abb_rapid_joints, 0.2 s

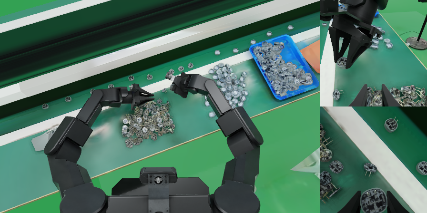R joints -47 20 45 -65 -37 42 51, 554 -71 90, 30 52 -80, 93 -36 11, 28. L joints 44 -27 -49 67 45 -57 -11, 476 31 149, 10 -96 -26, -99 -11 3, 16. Camera 27 -2 1226, 35 0 -94, -2 -100 0
T_ROB_R: MoveAbsJ [-47.1,20.5,45.3,-64.6,-36.8,41.7,51.0], vmax, fine, tool0;
T_ROB_R: g_MoveTo 28.0;
T_ROB_L: MoveAbsJ [43.5,-27.4,-49.4,67.4,44.9,-57.1,-10.9], vmax, fine, tool0;
T_ROB_L: g_MoveTo 15.6;

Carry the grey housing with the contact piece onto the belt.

T_ROB_R: MoveAbsJ [-45.6,17.3,43.4,-60.3,-34.4,34.7,47.0], vmax, fine, tool0;
T_ROB_R: g_MoveTo 23.1;
T_ROB_L: MoveAbsJ [43.2,-27.7,-49.1,67.7,44.9,-57.3,-10.4], vmax, fine, tool0;
T_ROB_L: g_MoveTo 16.3;
